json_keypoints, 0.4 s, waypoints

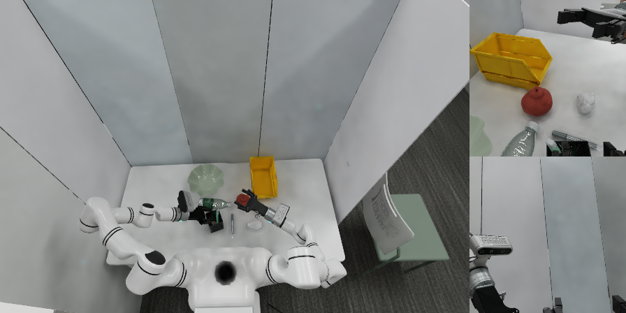R 352 -62 275, 52 84 15, 85 -52 -3, 62. L 307 84 183, 23 -70 -67, -95 -32 0, 40. Camera -173 -30 1371, 57 -1 -82, -3 -100 -1
{"right": {"points": [289.2, -163.3, 256.7, 316.6, -41.1, 276.2, 386.5, -83.8, 273.8]}, "left": {"points": [278.8, 169.0, 263.1, 278.5, 75.1, 182.7, 335.0, 93.8, 182.6]}}

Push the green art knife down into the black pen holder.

{"done": true}
